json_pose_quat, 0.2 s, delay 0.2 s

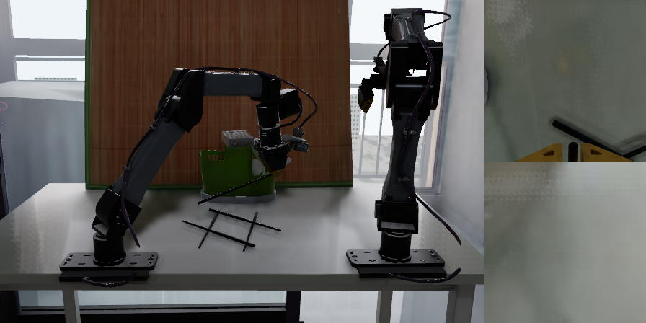R 272 -354 296, 44 2 -90, 0 -100 -2, 93. L 289 -70 123, 9 -14 -99, -94 -34 -4, 5. Camera -950 37 483, 97 -1 -26, -2 -100 0
{"right": {"position": [0.272, -0.354, 0.296], "rotation": [0.012, -0.974, 0.002, -0.228], "gripper": 0.093}, "left": {"position": [0.289, -0.070, 0.123], "rotation": [0.030, 0.814, -0.574, 0.078], "gripper": 0.005}}

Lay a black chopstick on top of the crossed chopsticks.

{"left": {"position": [0.273, -0.041, 0.065], "rotation": [-0.009, 0.817, -0.576, -0.014], "gripper": 0.000}}
